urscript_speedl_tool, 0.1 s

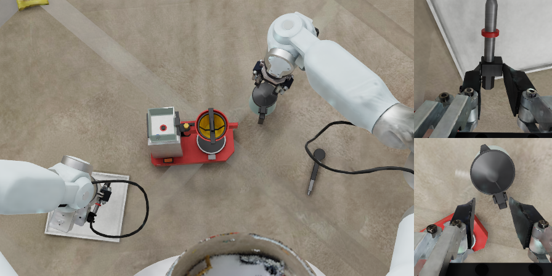R 144 1295 461, -7 100 1, 88 6 -46, 35. L -259 1378 225, 6 99 15, -93 0 38, 22. Camera 1435, 0 97 25, 100 0 0

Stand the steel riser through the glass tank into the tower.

speedl(in_tool([-0.001, 0.004, -0.017, 0.07, 0.03, -0.15]), a=5) # right
rq_move(168) # right
speedl(in_tool([-0.049, -0.016, -0.064, 0.01, 0.02, 0.26]), a=5) # left
rq_move(255) # left
